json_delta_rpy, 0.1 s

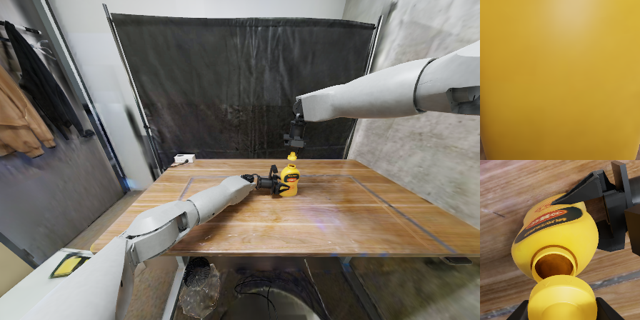R 729 -183 226, 0 0 -100, 30 95 0, 39. L 728 -182 57, 2 -100 -10, -100 -2 -1, 47. Base. Camera 149 60 483, 90 1 -44, 1 -100 0

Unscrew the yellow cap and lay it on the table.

{"right": {"position": {"x": -0.2, "y": -0.4, "z": 0.0}, "grip": 0.00}, "left": {"position": {"x": -2.6, "y": 1.2, "z": 0.7}, "rotation": {"roll": 0.2, "pitch": 0.0, "yaw": 0.3}, "grip": 0.05}}
